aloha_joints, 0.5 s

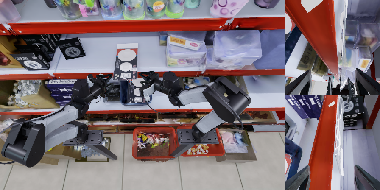R joints 40 86 25 49 -15 -87, 282 -15 351, 55 81 -19, 20 9 98, 61. L joints -19 56 10 32 18 -90, 278 160 346, 77 -60 -23, 23 -8 97, 62. Camera -199 -26 1024, 49 1 -87, -1 -100 -2
[-0.332, 0.974, 0.170, 0.557, 0.322, -1.565, 0.63, 0.705, 1.507, 0.443, 0.863, -0.262, -1.516, 0.63]

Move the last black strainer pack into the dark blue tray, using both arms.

[-0.495, 1.161, 0.228, 0.705, 0.163, -1.628, 0.48, 0.777, 1.657, 0.576, 0.881, -0.208, -1.496, 0.47]
